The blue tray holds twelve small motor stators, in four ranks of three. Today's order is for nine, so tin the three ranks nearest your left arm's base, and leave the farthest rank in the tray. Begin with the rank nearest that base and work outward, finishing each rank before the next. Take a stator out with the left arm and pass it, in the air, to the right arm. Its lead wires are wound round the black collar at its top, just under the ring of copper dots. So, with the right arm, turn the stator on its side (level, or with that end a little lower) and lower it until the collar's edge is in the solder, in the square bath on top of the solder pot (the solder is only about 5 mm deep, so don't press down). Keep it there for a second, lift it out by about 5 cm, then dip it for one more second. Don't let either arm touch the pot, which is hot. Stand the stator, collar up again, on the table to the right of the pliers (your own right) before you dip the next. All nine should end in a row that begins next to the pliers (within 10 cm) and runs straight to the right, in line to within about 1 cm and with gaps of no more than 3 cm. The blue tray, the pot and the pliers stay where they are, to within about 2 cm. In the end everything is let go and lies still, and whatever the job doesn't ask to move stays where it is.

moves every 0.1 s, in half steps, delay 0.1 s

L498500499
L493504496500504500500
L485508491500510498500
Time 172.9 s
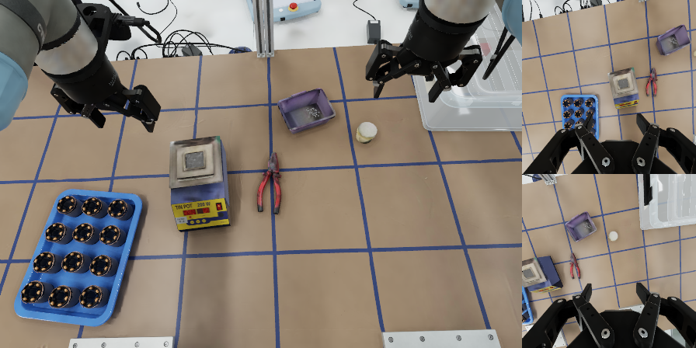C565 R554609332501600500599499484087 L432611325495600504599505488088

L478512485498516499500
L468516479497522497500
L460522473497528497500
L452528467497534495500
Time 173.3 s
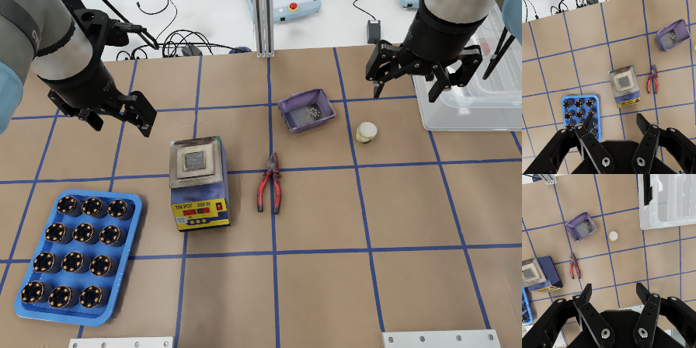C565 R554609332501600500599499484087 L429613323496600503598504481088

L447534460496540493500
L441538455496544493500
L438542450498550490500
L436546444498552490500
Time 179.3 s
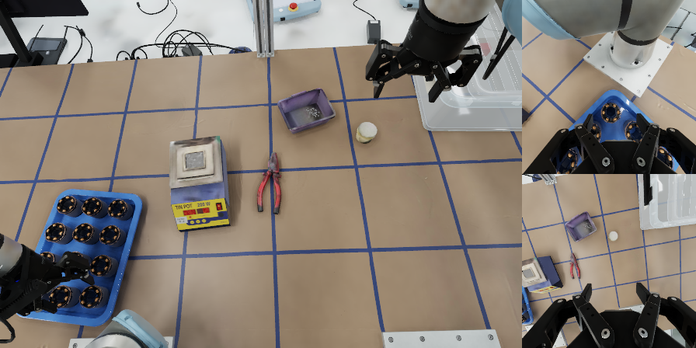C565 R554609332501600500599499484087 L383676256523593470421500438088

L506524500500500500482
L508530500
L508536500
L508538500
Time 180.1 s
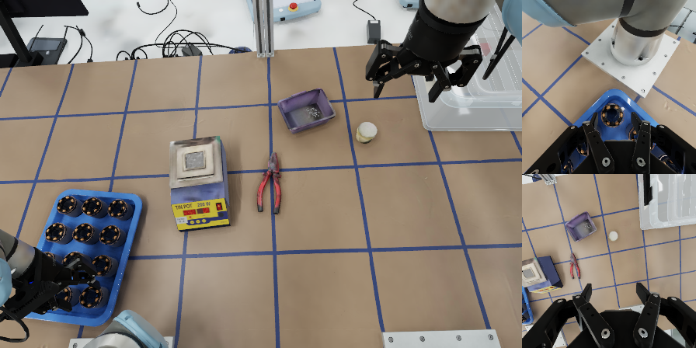C565 R554609332501600500599499484087 L384684256523593470421500438070

L508526500
L506522500
L506516500
L504512501
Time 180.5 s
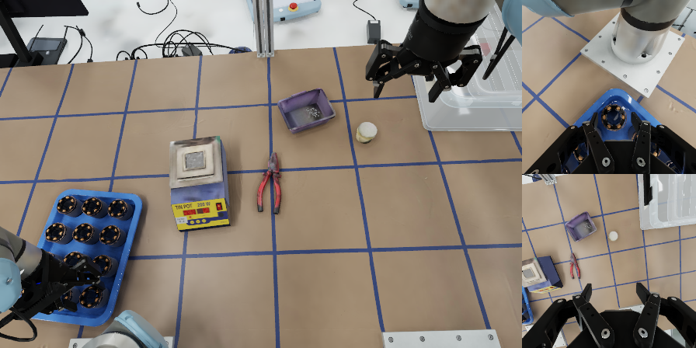C565 R554609332501600500599499484087 L385686256523593470421500438070

L502508501500500500460
L502504501500500500460
L502502501500500500460
hold
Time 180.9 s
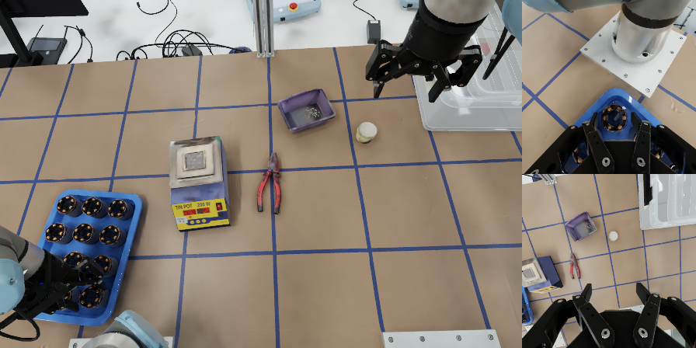C565 R554609332501600500599499484087 L385688256523593470421500438054

L502500500500500500460
L502500500500500500460
L502496500500500500460
L502490500500500500460
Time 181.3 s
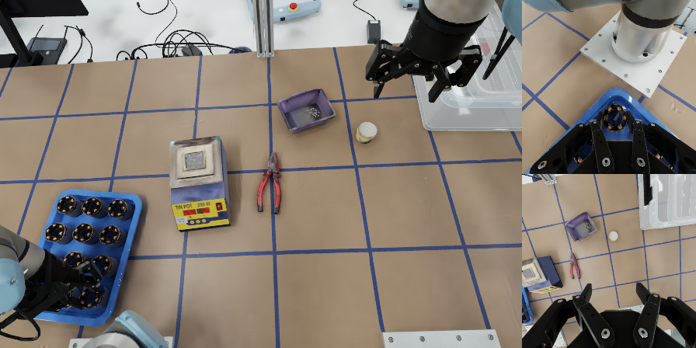C565 R554609332501600500599499484087 L385688256523593470421500438051

L502482500
L500474500
L499466502
L499462502
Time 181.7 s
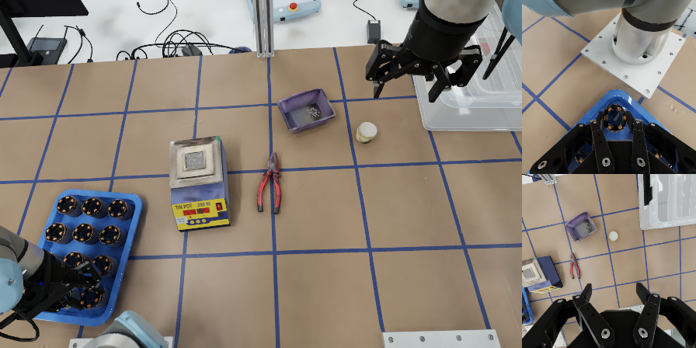C565 R554609332501600500599499484087 L385686256523593470421500438051

L499460502
L499460502
L498460500
L498460500
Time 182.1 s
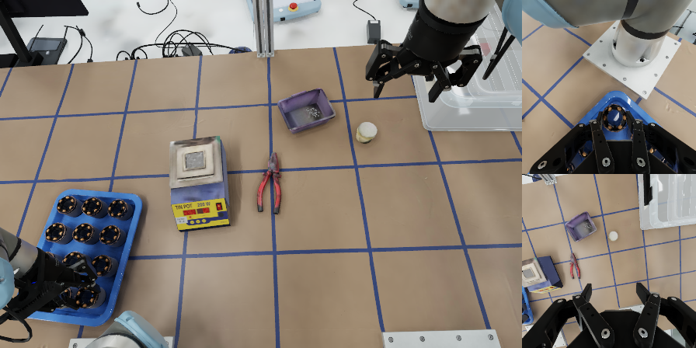C565 R554609332501600500599499484087 L385682256523593470421500438051

L498460500
L498458500
L498458500
L498458500
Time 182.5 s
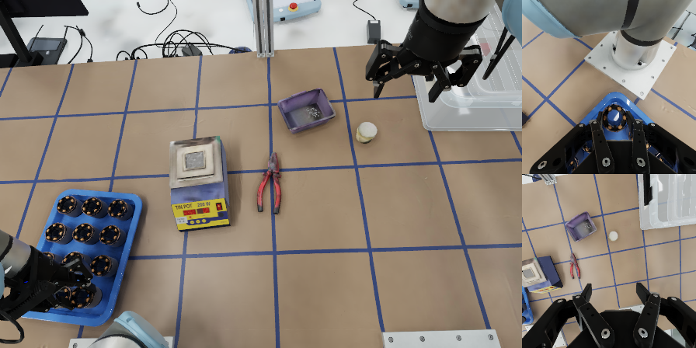C565 R554609332501600500599499484087 L385677256523593470421500438051

L498460500
L498462500
L499470502
L499480502
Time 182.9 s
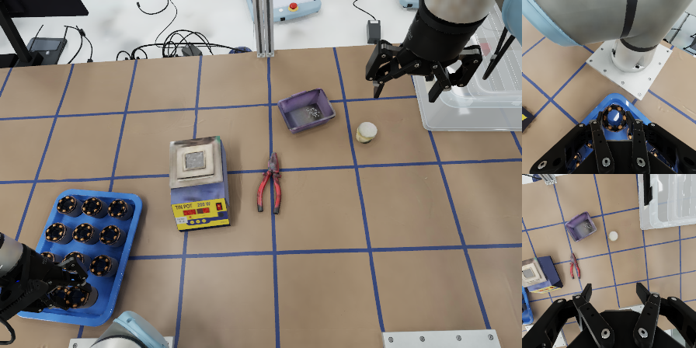C565 R554609332501600500599499484087 L385673256523593470421500438051

L499488502
L498492500
L498496500
L498496500
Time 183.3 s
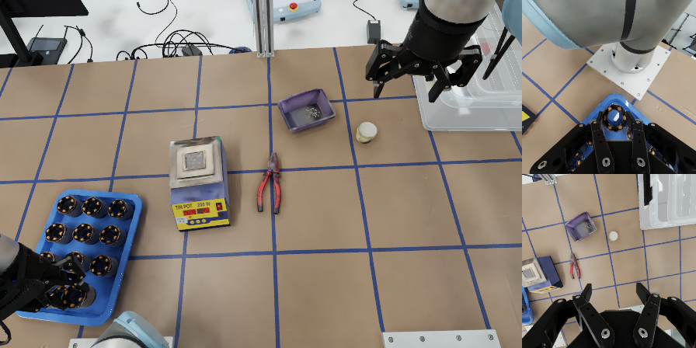C565 R554609332501600500599499484087 L385671256523593470421500438051

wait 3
L505498505501496498490
L521494517503488495490
L546486536504476491490
L574474558506460484490
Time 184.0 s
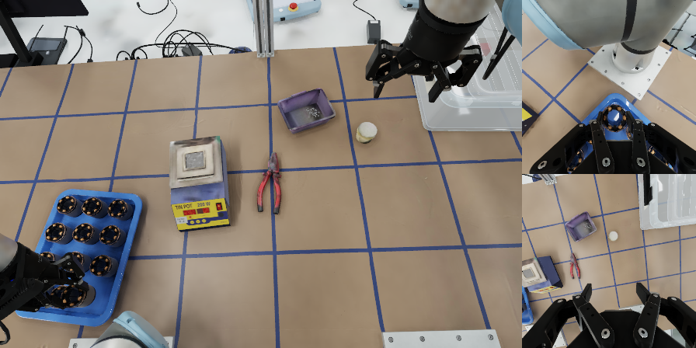C565 R554609332501600500599499484087 L386670257525593472423501436051

L604458579505446478490
L630440597503432470490
L650422611499422463490
L664404618493414456490
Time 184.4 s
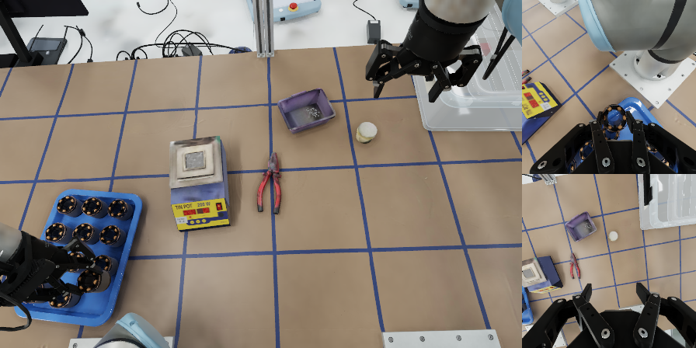C565 R554609332501600500599499484087 L399665267539590481441509420051

L670388618487412450490
L669374616481412447490
L664366609476416444490
L649366599472424445490
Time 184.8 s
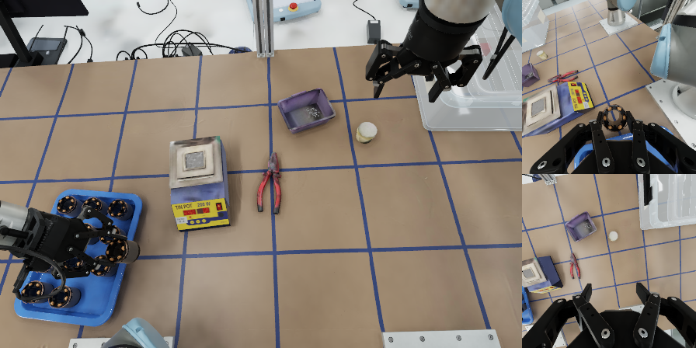C565 R554609332501600500599499484087 L419651281561579496476514404051

L629374585471434450490
L604392569472446455490
L577418551477460467490
L550446533484474477490
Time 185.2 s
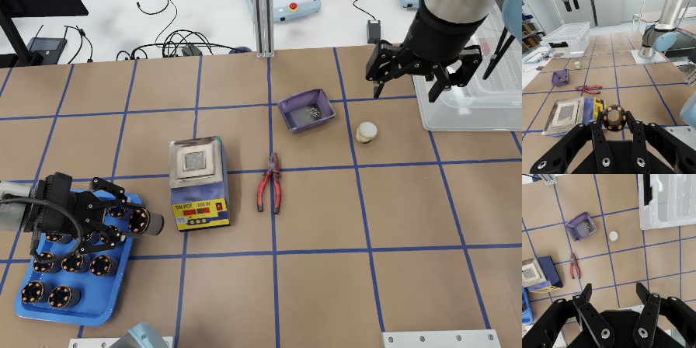C565 R554609332501600500599499484087 L434637291575566506504505400051

L529470517491486488490
L515486509494492493490
L507494504
L504498501
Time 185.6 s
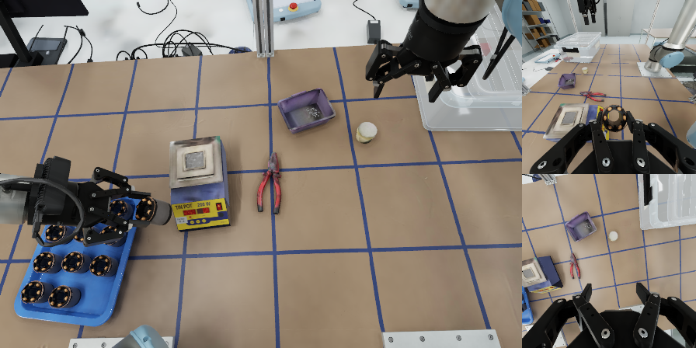C565 R554609332501600500599499484087 L437633293578562508510501401051

hold
R492502502500496502500
R470508503503486503500
R434518508504470509500
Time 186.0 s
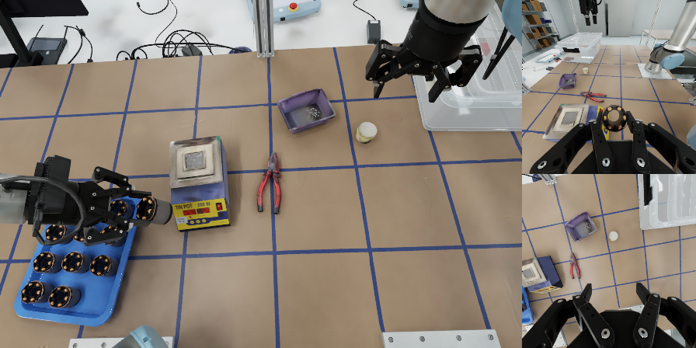C565 R554609332501600500599499484087 L437633293578562508511500401051

R389528509507450513500
R343540508511430518500
R300548501516410523500
R262554490519394528500
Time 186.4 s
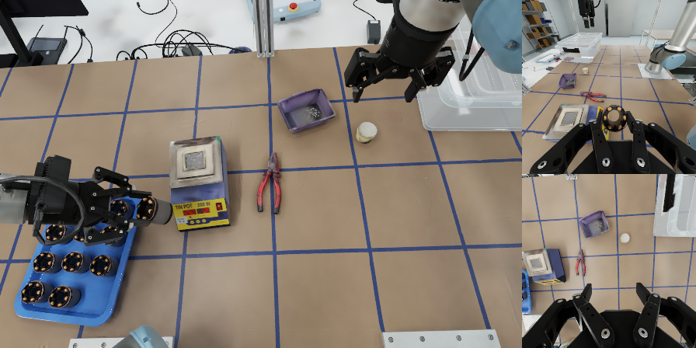C565 R540612334495600504600505506087 L437633293578562508511500401051

R231556471522380532500
R285544472518406524500
R271544452521398526500
R260544430525392527500
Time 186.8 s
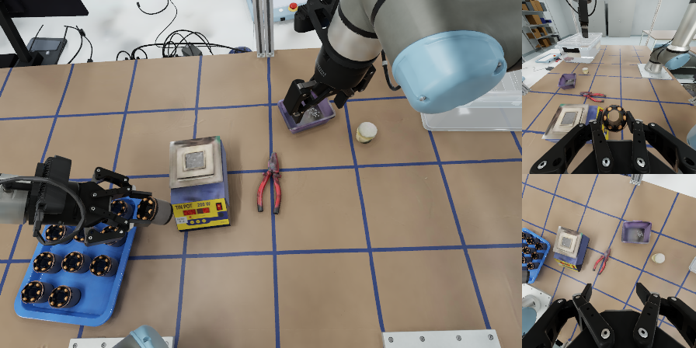C565 R511618331481598507586514549087 L437633293578561508511500401051

R309534439520414522500
R289536417525404525500
R280534396526400529500
R268534373531390531500
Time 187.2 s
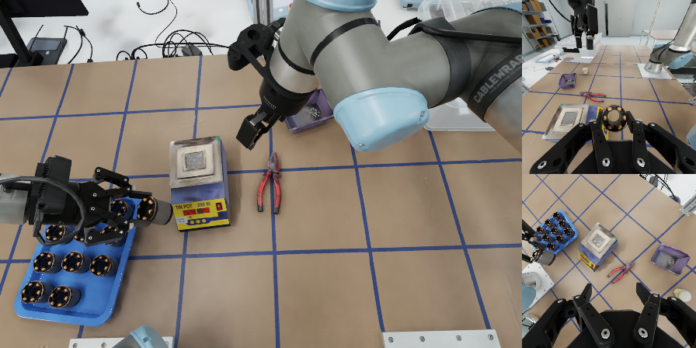C565 R486623323468595506558515580087 L437633293578562508511500401051

R317528393525412525500
R324524383525414527500
R338522380525418525500
R349520377523422525500
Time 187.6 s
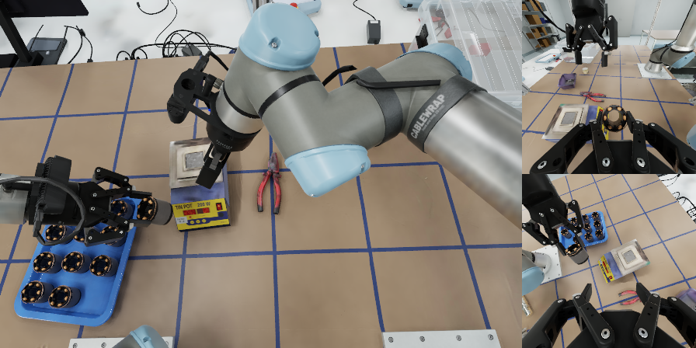C565 R462626309456590501521509597087 L437633293578562508511500401051

R368516385522430523500
R400512407517446518500
R434508436512464514500
R462506462506480507500
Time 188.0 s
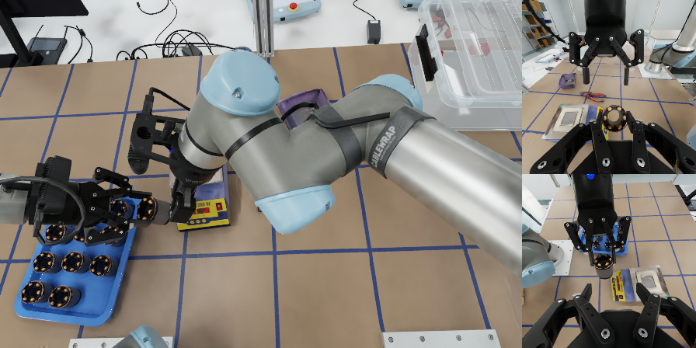C565 R447628297449586495494502600087 L437633293578562508511500401051

R481504480503490503500
R491504490
R497502495
R497502497
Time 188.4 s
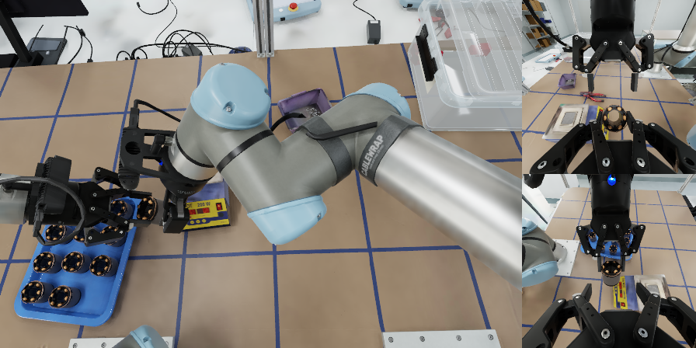C565 R445628295448585494490500599087 L437633293578562508511500401051

hold
hold
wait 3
R496508499500500500484
R489518499500500500484
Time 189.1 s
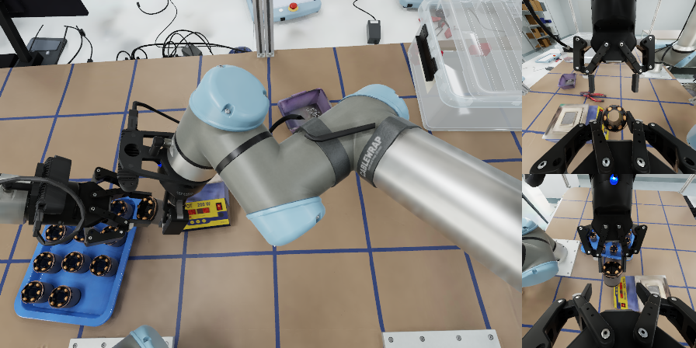C565 R445628294448585494489500599087 L437633293578562508511500401051

R483528498500500500484
R479534497
R477538498500500500494
R474540496
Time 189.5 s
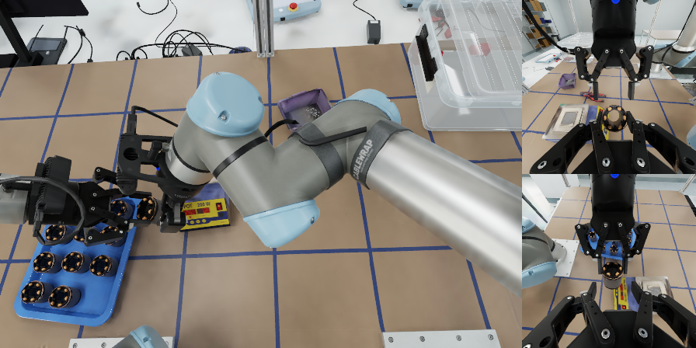C565 R443631294448585494489500599071 L437633293578562508511500401051

R474542496
R476540496
R479536497
R483530496
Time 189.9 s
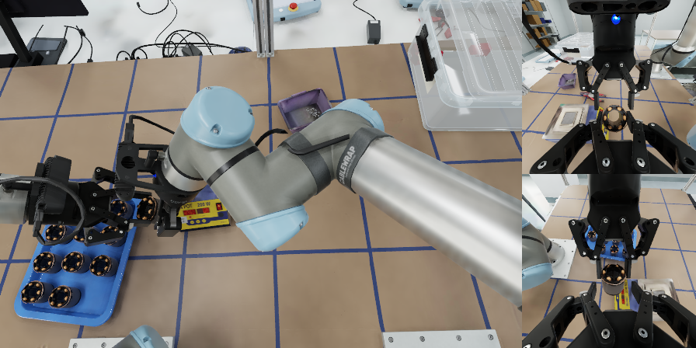C565 R439636293447585494489500599072 L437633293578562508511500401051

R485526498
R487522499
R489518499
R492514500
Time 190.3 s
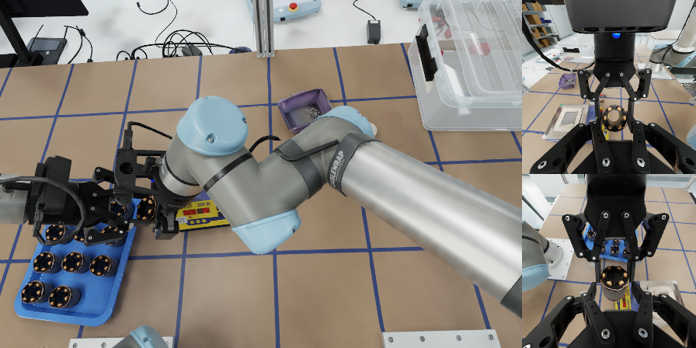C565 R438639293447585494489500599072 L437633293578562508511500401051

R494510500
R496506501500500500460
R498504500500500500460
R500502500500500500460
